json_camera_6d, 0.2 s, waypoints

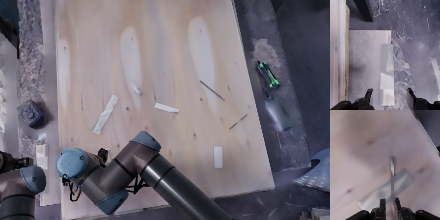R -230 211 931, 0 26 96, -40 88 -24, 17. L -529 206 955, 0 27 96, -99 14 -3, 58. Camera 1141, 0 -27 -96
{"right": {"position": [-0.230, 0.211, 0.931], "rotation": [0.917, 0.386, -0.102, -0.399, 0.884, -0.242], "gripper": 0.017}, "left": {"position": [-0.529, 0.206, 0.955], "rotation": [0.141, 0.953, -0.266, -0.990, 0.137, -0.034], "gripper": 0.058}}

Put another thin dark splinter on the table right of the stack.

{"right": {"position": [-0.251, 0.217, 0.931], "rotation": [0.922, 0.374, -0.099, -0.387, 0.889, -0.244], "gripper": 0.018}, "left": {"position": [-0.529, 0.206, 0.955], "rotation": [0.141, 0.953, -0.267, -0.990, 0.137, -0.034], "gripper": 0.058}}
